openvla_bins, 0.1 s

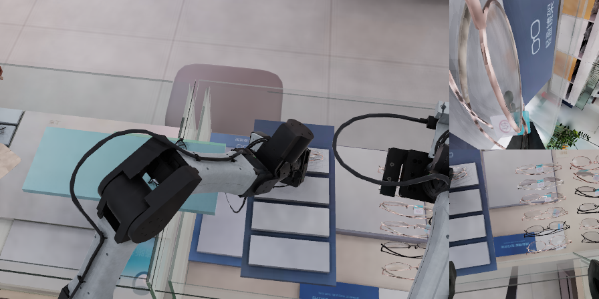R 303 50 761, 12 9 99, 97 20 -14, 98. L 170 5 1090, 49 -19 85, 15 -94 -30, 3. Camera 976, 0 -54 -84

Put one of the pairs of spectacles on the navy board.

128 128 128 128 128 128 255 128 129 129 128 128 128 0
